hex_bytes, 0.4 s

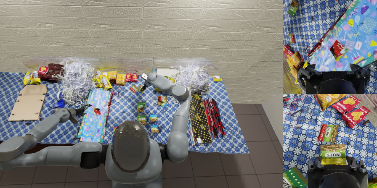R 25 1264 760, -27 94 22, 55 -3 83, 70. L -449 1179 492, 31 81 50, -63 57 -53, 101. Camera 1339, 1 88 48, 100 -1 0

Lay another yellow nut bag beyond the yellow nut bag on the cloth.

7F774C7BB8557D26C55B980080080080080080000A
